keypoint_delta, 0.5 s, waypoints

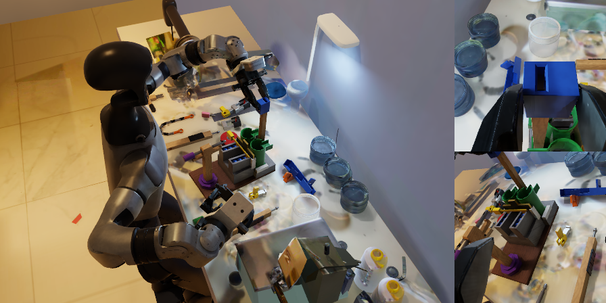R 23 787 564, 39 31 87, 74 46 -50, 72. L 93 799 885, 45 49 -74, -86 1 -51, 29. Camera 1028, 0 75 67, 100 0 0

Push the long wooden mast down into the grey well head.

R500500500504502497497498502 L500509500525500515475500485
